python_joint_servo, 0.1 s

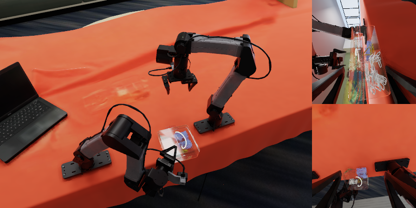R joints 55 73 70 -88 2 65, 115 -159 178, 2 -1 -100, -18 -98 1, 98. L joints -135 131 35 76 -81 72, -109 -37 35, 60 -80 -5, -1 6 -100, 90. Camera -594 234 872, 67 -27 -70, -37 -93 0
right.servo_j([0.952, 1.269, 1.229, -1.528, 0.030, 1.129])
right.gripper.move(0.098)
left.servo_j([-2.351, 2.282, 0.616, 1.325, -1.411, 1.261])
left.gripper.move(0.090)

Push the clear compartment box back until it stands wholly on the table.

left.servo_j([-2.367, 2.287, 0.651, 1.262, -1.425, 1.226])
left.gripper.move(0.098)
